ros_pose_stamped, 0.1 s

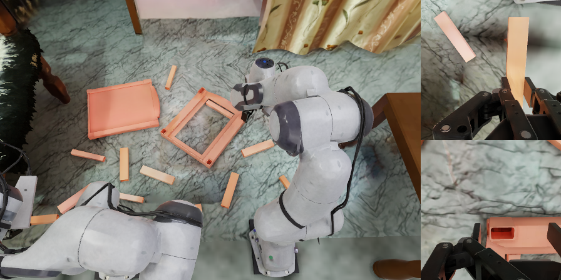R 524 -254 85, -1 -1 -100, -79 61 0, 81. L 29 515 290, 1 4 -100, -99 -12 -1, 22. Camera -129 -30 1114, 46 -3 -89, -3 -100 2
right_pose: {position: {x: 0.5242, y: -0.2539, z: 0.0846}, orientation: {x: 0.439, y: -0.899, z: 0.002, w: 0.005}}
right_gripper: {position: 0.0807}
left_pose: {position: {x: 0.0291, y: 0.5149, z: 0.2902}, orientation: {x: -0.747, y: 0.665, z: 0.008, w: 0.017}}
left_gripper: {position: 0.0224}

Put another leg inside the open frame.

right_pose: {position: {x: 0.5009, y: -0.2734, z: 0.0944}, orientation: {x: 0.440, y: -0.898, z: -0.003, w: 0.000}}
right_gripper: {position: 0.0804}
left_pose: {position: {x: 0.0476, y: 0.4866, z: 0.3167}, orientation: {x: -0.706, y: 0.707, z: 0.020, w: 0.029}}
left_gripper: {position: 0.0000}
